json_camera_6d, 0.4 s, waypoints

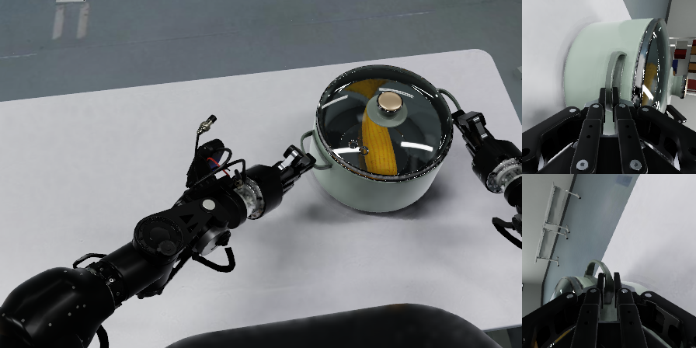R 359 -98 947, -17 -62 76, 44 65 62, 14. L 79 -20 906, 63 -34 70, 39 -65 -66, 10. Camera 911, 0 -45 -89
{"right": {"position": [0.359, -0.098, 0.947], "rotation": [0.884, -0.440, -0.160, 0.436, 0.648, 0.624], "gripper": 0.014}, "left": {"position": [0.079, -0.020, 0.906], "rotation": [-0.676, -0.684, 0.275, 0.389, -0.647, -0.655], "gripper": 0.010}}

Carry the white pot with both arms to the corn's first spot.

{"right": {"position": [0.357, -0.095, 0.950], "rotation": [0.881, -0.446, -0.156, 0.439, 0.651, 0.619], "gripper": 0.000}, "left": {"position": [0.077, -0.019, 0.909], "rotation": [-0.677, -0.684, 0.272, 0.397, -0.651, -0.648], "gripper": 0.000}}
